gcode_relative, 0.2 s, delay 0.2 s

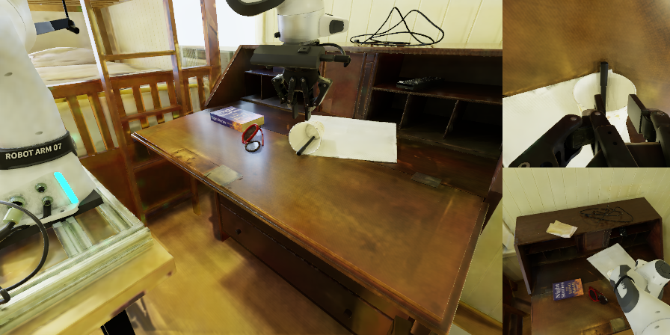R 472 -309 118, 20 4 -98, -16 99 1, 30. Camera -37 -623 299, 63 61 -49, 68 -73 -3

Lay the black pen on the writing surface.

G91 G1 X-0.9 Y-0.3 Z-7.8 A0.0 B-0.7 C-0.2 S30.0
